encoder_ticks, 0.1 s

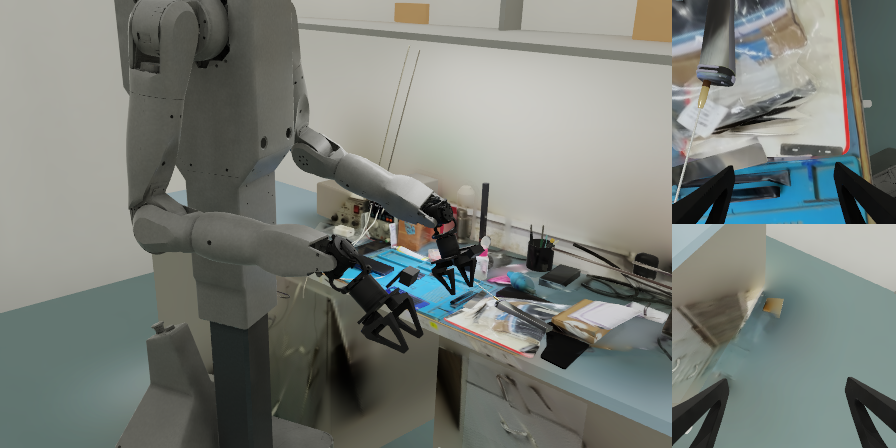R joints 6 -9 -1 96 -1 -39 0, 593 -297 226, 78 -8 -62, 0 -99 13, 89. L joints 0 23 -12 -78 0 43 25, 540 288 75, 42 -19 -89, -42 -91 0, 75. Torso joints -65. Base. Camera 958 -1394 879, -40 85 -34, 90 43 0
2118,1951,2037,3145,2036,1602,2047,89,2045,2308,1913,1163,2047,2537,2328,75,-65,0,0,2048

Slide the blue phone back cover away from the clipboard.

2118,1951,2037,3145,2036,1602,2047,89,1976,2314,1928,1106,2053,2538,2311,82,-65,0,0,2048
